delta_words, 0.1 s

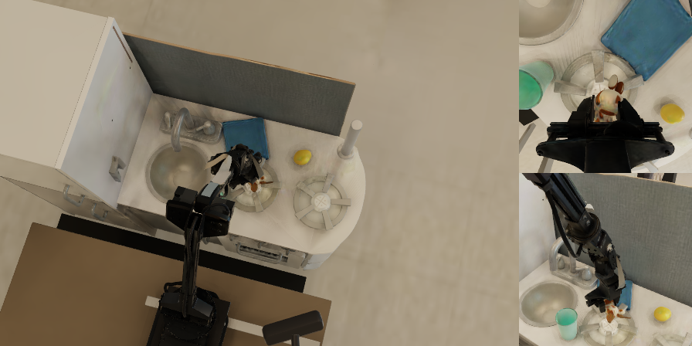R -51 1288 325, 9 100 4, 67 -9 74, 29. Camera 1368, -2 97 25, 100 2 0

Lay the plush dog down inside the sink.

R left 22 up 24 near 2 tipaway 1 ccw 9 close 29
